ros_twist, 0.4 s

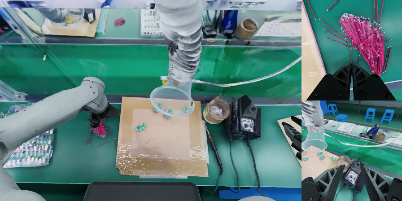R 251 -405 309, 74 32 -59, 38 -93 -2, 38. L 339 191 13, 1 0 -100, 19 98 0, 0. Camera 110 -11 840, 35 1 -94, 2 -100 0

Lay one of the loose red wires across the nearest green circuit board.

right_twist: {linear: {x: 0.000, y: 0.000, z: 0.000}, angular: {x: 0.00, y: 0.00, z: 0.00}}
right_gripper: {position: 0.038}
left_twist: {linear: {x: 0.001, y: 0.000, z: 0.124}, angular: {x: 0.00, y: -0.01, z: 0.00}}
left_gripper: {position: 0.000}
